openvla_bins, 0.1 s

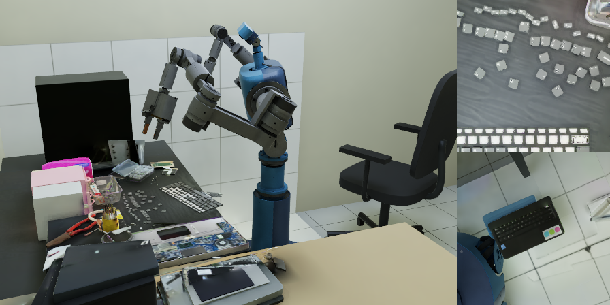R -139 -318 2507, -36 90 25, 5 -25 97, 68. L -280 -69 1791, -31 95 7, -63 -26 73, 68. Base. Camera 819, 0 -94 -34

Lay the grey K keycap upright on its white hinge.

128 128 128 128 128 128 255 127 131 129 130 129 126 255 128 128 128
